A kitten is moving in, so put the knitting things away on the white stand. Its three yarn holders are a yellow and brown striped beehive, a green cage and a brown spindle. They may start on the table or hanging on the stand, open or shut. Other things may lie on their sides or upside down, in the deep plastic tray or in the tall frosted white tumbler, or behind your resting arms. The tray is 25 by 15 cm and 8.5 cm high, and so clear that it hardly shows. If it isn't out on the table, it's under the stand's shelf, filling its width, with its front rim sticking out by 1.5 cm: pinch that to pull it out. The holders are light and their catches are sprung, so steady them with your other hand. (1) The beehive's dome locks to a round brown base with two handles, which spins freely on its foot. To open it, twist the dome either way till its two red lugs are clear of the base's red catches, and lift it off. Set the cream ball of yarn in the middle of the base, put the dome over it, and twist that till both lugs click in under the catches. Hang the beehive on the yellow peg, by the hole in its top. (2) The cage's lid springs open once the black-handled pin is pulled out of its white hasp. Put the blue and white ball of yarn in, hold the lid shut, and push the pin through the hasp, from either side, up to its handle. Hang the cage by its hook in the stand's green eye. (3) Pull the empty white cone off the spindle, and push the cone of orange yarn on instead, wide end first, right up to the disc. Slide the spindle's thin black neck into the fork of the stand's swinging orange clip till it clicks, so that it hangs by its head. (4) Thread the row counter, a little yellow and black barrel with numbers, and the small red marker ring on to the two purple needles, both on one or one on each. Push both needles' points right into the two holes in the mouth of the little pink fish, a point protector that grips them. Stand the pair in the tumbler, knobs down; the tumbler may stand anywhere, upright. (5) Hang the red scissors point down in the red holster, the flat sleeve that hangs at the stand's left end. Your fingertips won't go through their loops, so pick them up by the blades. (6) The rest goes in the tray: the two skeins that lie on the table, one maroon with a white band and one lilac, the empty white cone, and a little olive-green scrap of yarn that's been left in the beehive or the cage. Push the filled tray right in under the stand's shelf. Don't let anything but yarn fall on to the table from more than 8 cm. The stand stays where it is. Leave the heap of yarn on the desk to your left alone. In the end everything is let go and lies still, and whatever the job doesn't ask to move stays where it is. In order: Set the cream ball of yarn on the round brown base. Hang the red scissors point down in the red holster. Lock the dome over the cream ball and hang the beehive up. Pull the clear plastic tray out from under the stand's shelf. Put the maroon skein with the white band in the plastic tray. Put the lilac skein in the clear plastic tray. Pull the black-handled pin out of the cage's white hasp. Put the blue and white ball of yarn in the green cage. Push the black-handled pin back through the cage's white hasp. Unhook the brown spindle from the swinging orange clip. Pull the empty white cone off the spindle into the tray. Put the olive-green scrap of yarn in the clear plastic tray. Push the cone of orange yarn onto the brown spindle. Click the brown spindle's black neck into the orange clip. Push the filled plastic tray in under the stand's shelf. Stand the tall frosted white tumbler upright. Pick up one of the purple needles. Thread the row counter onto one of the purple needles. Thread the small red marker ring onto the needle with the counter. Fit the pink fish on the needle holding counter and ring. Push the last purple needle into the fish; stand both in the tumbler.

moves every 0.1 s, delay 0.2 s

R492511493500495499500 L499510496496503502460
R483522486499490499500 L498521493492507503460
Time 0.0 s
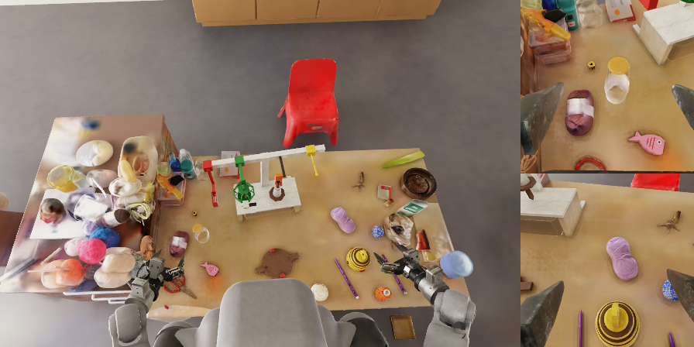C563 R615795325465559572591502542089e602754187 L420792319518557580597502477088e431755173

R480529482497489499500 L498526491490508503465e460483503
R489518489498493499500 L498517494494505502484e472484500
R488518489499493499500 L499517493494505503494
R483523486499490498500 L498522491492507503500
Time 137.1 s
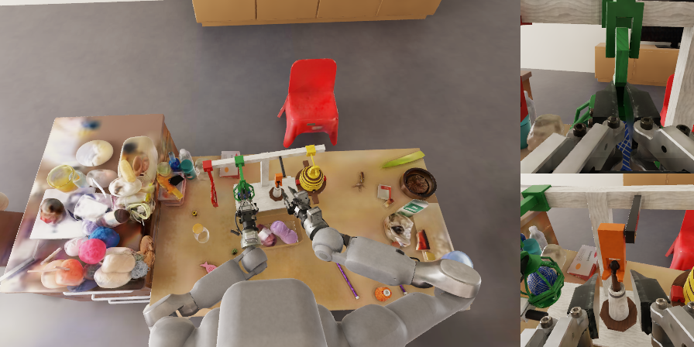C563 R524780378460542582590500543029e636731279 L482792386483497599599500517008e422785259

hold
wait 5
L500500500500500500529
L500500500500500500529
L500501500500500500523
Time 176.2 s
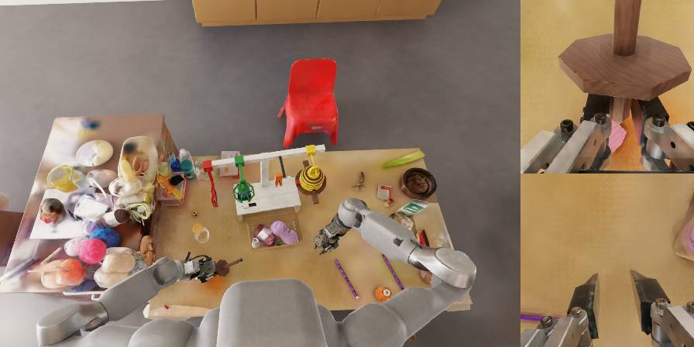C563 R562840328471593477444504583029e635728283 L459852313558580517522504403016e370733248

R523500487499504499500
R523501487499504499500
R527501485500506498500
R535502481500507497500
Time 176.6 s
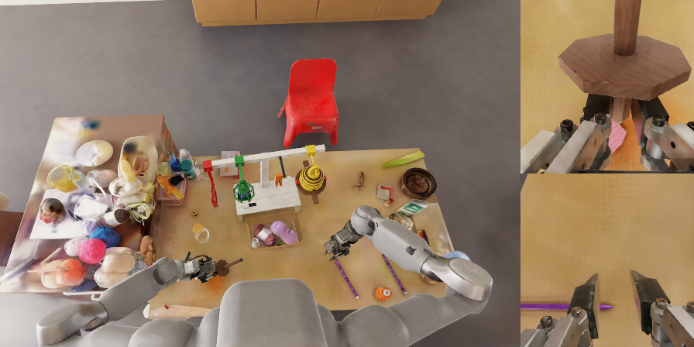C563 R573840323471593478450505586029e640723275 L459852313558580517522504403016e370733248

R523501487500504499500
R523502487499504499500
R528502486499506499500
R536503482499507498500
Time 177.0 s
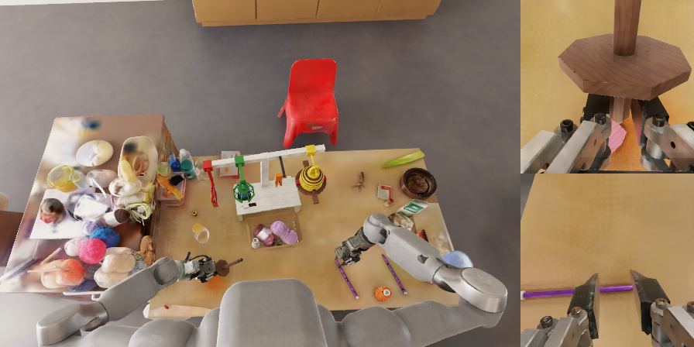C563 R583841317472594480456506590029e643718268 L459852313558580517522504403016e370733248

R525502488500505498500
R524502488500505498500
R528503486500506498500
R536504481499507498500
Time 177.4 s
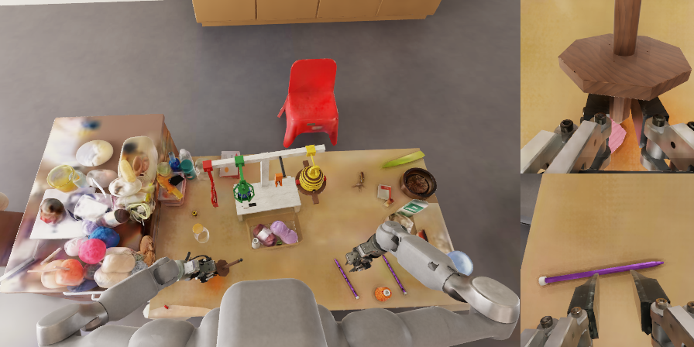C563 R594842312472594482464507593029e645713261 L459852313558580517522504403016e370733248

R525502487499505499500
R525502488499505498500
R528502487500506498500
R537503482499507498500
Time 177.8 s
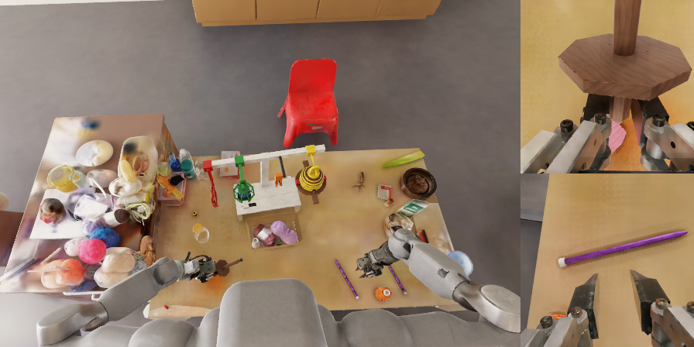C563 R604844307472595484471508595029e646709256 L459852313558580517522504403016e370733248

R526502487499505498500
R526503488500505498500
R529503486500506498500
R536503482499507497500
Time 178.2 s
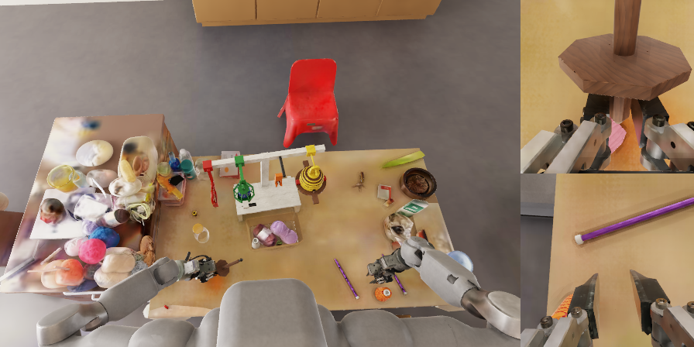C563 R614845302473595486478508597029e647705252 L459852313558580517522504403016e370733248

R525502488499505498500
R520501490499504499500
R518501491500504499500
R520501491500504498500
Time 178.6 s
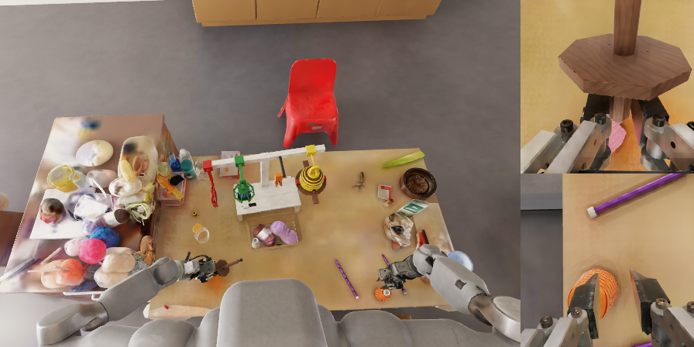C563 R625846296474596487486510599029e647702249 L459852313558580517522504403016e370733248

R515501492500503499500
R512501494
R511500494500502499500
R509500496
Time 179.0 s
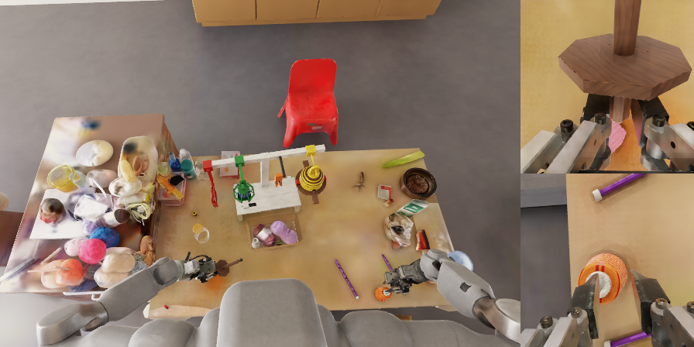C563 R630847293474596488489510599029e647701249 L459852313558580517522504403016e370733248

R508500497499502500500
R507500497
R507500497500502499500
R505500497
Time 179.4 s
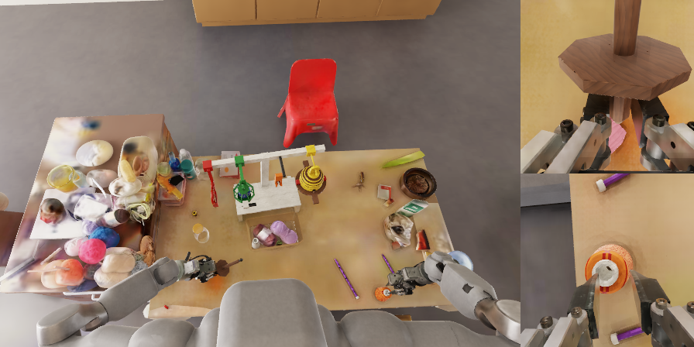C563 R633847292475596488491510599029e647700248 L459852313558580517522504403016e370733248

R505500497
R503500498
R502499499
hold
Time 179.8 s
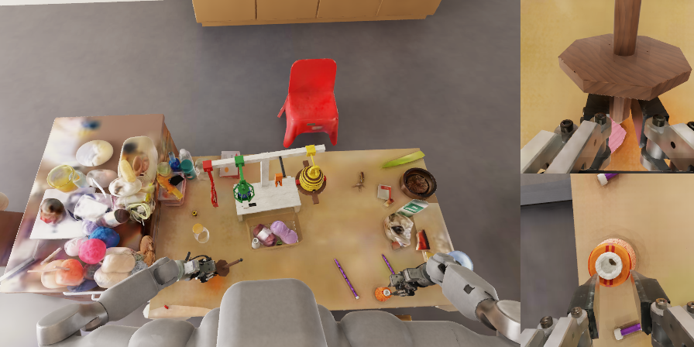C563 R634847291475596488492510599029e647700248 L459852313558580517522504403016e370733248

hold
R501499500500500500540
R501499500500500500540
R501499500500500500536
R501499500500500500518
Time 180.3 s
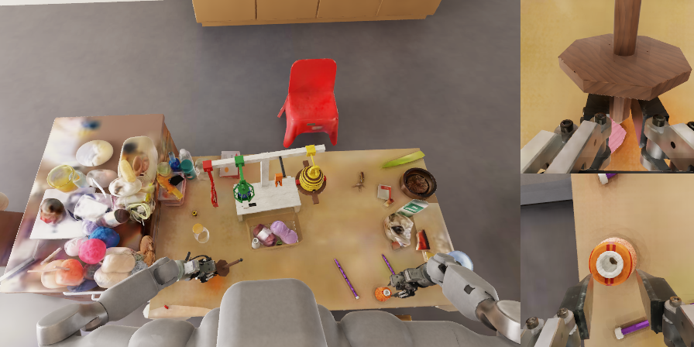C563 R634847291475596488492510599063e647700248 L459852313558580517522504403016e370733248

R501499500500501500507
hold
hold
hold
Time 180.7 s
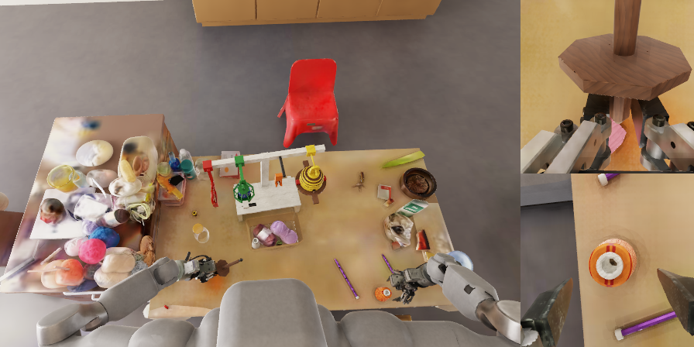C563 R634847291474596488492510599075e647700248 L459852313558580517522504403016e370733248

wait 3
R498510499
R496517498
R493519496
R495511497
R496509498
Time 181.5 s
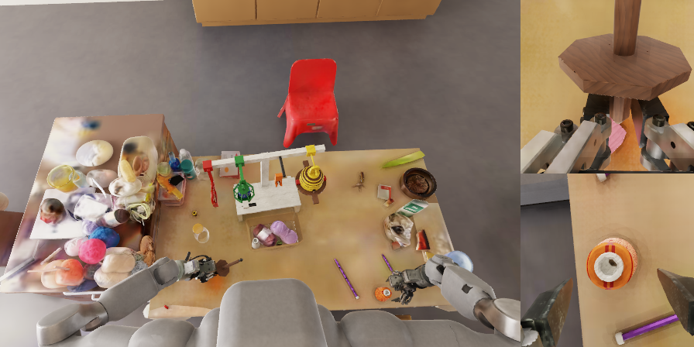C563 R633852290475596489493510599075e647702250 L459852313558580517522504403016e370733248

R496510499
R496510498
R497508498
R497507499
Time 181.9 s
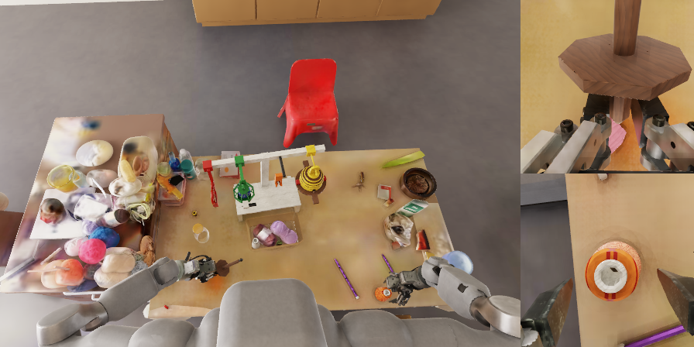C563 R632855290475596489493510599075e647704252 L459852313558580517522504403016e370733248

R496507499
R496507499
R497507499
R498505499
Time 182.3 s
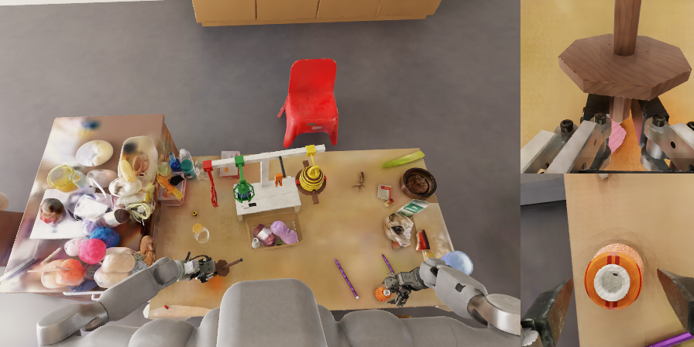C563 R632857289475596489493510599075e647706253 L459852313558580517522504403016e370733248

R498503499
R498502500
R498501500
R498501500
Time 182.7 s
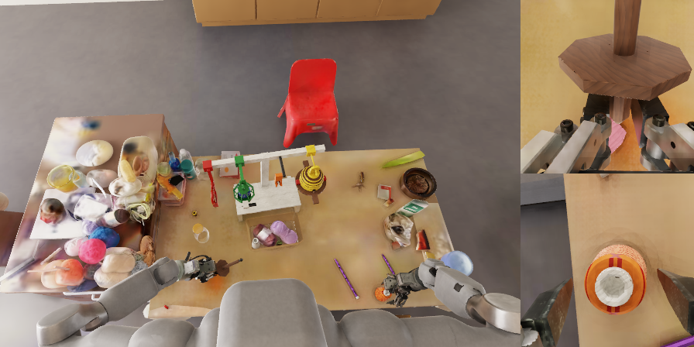C563 R631859289475596489493510599075e647706253 L459852313558580517522504403016e370733248

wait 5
R499500500500499500460
R499500500500499500460
R499500501500500500460
R499500501500500500460
R499500501500500500460
